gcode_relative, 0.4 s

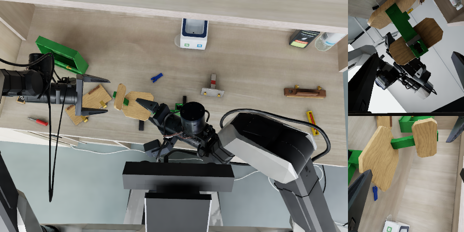R 324 83 156, 46 82 -35, 28 24 93, 101. L 366 202 159, 8 -92 -38, 81 -17 57, 83. Camera 152 -2 830, 23 0 -97, 2 -100 0

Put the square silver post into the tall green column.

T1 G91 G1 X-15.2 Y-73.5 Z9.0 A2.4 B21.1 C-20.1 S102.2
T2 G91 G1 X0.0 Y0.0 Z0.0 A0.0 B0.0 C0.0 S81.1
